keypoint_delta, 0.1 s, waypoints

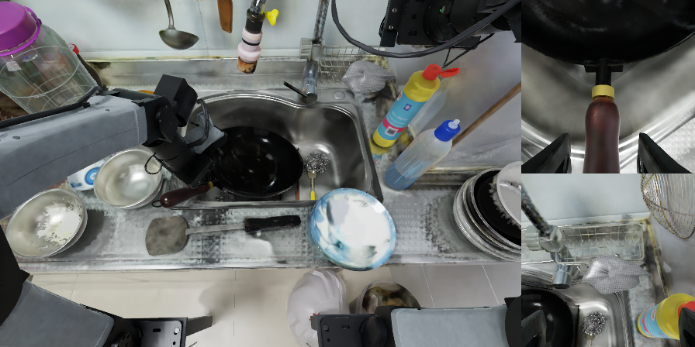R 243 246 397, 5 64 77, 100 0 -6, 85. L -141 508 268, 14 98 11, 79 -4 -61, 43. Camera 754, 0 88 47, 100 0 0

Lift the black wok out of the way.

R500498501505497502496498502 L503503500496499500504500496
